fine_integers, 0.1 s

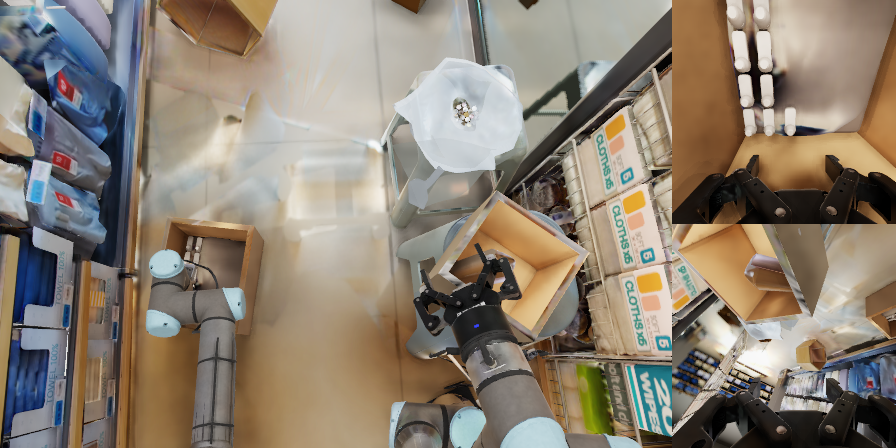R 378 -296 787, 83 -21 -52, 1 93 -36, 88. L 575 266 121, -32 19 -93, -51 -86 0, 87. Camera 329 -75 1541, 23 -10 -97, -42 -91 0
37751,-29608,78739,-1969,21384,-3991,8757,57518,26608,12091,-28841,7986,5601,8743

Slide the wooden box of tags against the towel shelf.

37749,-29606,78734,-1970,21382,-3993,8760,55136,28981,12212,-28779,8011,5681,8760
